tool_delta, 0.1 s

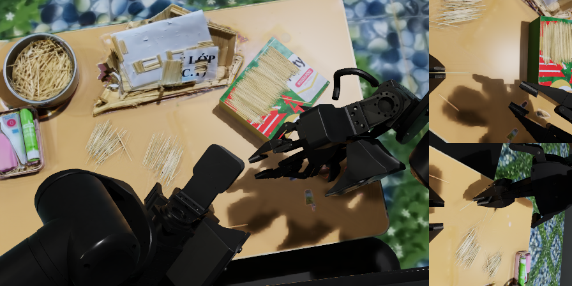R 70 912 141, -79 56 -26, -32 -1 95, 16. L -18 935 78, 24 93 29, 78 -1 -62, 0. Camera 1013, 0 98 19, 100 0 0

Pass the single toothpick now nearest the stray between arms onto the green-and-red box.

R507495510507500495501 L510503498497500510500
